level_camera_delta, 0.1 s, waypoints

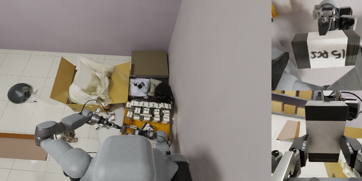R -112 1161 209, -97 4 22, 21 -20 96, 45. L -126 1159 213, 92 17 -35, 9 -97 -23, 100. Camera 1469, -1 90 43, 100 1 0

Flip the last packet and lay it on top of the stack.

R500500500500500500485 L510500496500500500501
